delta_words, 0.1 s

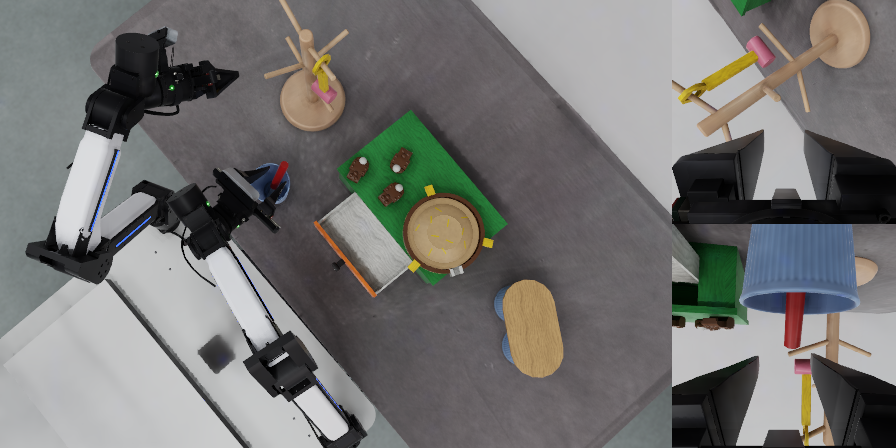R -124 1133 220, 64 42 65, -72 3 69, 46. L -194 996 378, 71 59 39, -68 71 17, 34. Camera 1286, 0 99 11, 100 0 0

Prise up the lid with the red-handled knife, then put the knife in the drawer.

R left 3 down 6 away 2 cw 1 tipright 1 open 1 L right 0 tipaway 0 open 1
